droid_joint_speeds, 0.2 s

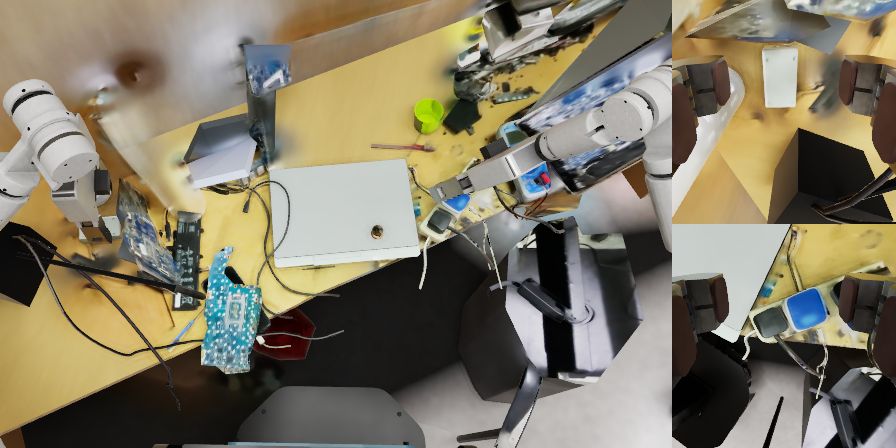R joints -25 57 56 -86 68 105 4, 597 -253 169, 24 29 -93, 51 -85 -14, 101. L joints -5 54 153 90 94 125 31, 530 472 127, 5 15 -99, -99 -10 -7, 102. Camera 73 -18 1241, 37 1 -93, 2 -100 0

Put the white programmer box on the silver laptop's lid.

[0.00, 0.00, 0.00, 0.00, 0.00, 0.00, 0.00, 0.00, 0.25, 0.00, 0.26, -0.12, 0.31, -0.13, 0.14, 0.01]
